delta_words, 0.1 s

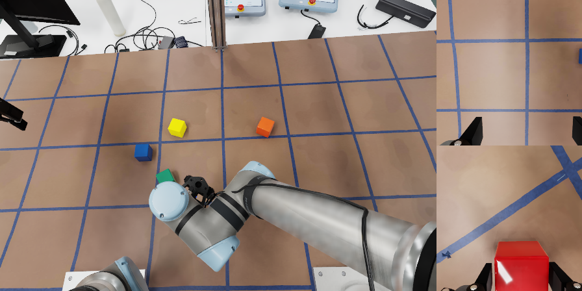R -128 772 99, 0 100 0, 86 0 -51, 58. L -541 478 279, -1 100 0, 100 1 3, 88. Camera 808, -5 91 42, 100 6 0

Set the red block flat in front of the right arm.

R down 4 close 41 L right 0
